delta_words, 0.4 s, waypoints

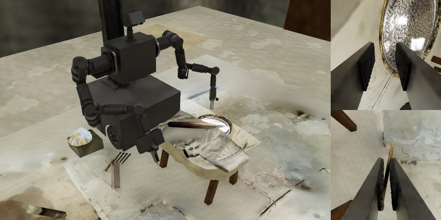R -50 1152 1189, 32 86 -40, -79 1 -62, 6. L 388 1354 2015, -6 79 -61, -8 -61 -79, 24. Camera 1425, 0 56 83, 100 0 0

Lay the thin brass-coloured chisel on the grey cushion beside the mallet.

R right 30 up 85 away 37 tipnear 3 ccw 8 tipright 1 close 6 L right 0 tipaway 0 open 1
